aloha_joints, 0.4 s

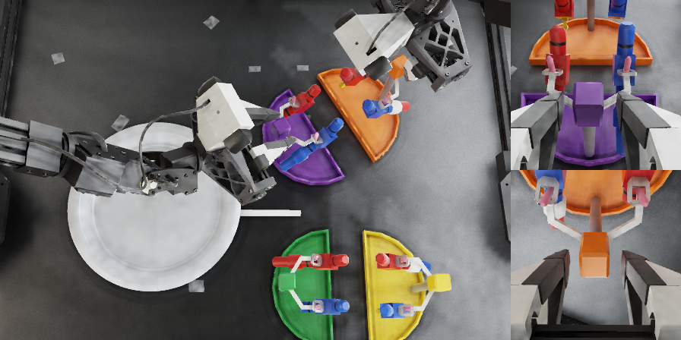R joints -38 -2 28 -1 64 -67, 196 -208 121, 1 0 -100, 87 49 0, 37. L joints 1 16 34 125 31 -143, 98 -35 118, 43 -78 -46, -88 -48 0, 37. Camera -160 2 802, 28 0 -96, 0 -100 0
[0.017, 0.278, 0.595, 2.188, 0.533, -2.497, 0.58, -0.655, -0.036, 0.485, -0.017, 1.110, -1.161, 0.57]

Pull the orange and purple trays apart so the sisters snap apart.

[-0.018, 0.193, 0.673, 2.128, 0.546, -2.464, 0.59, -0.655, -0.078, 0.439, -0.013, 1.200, -1.165, 0.59]
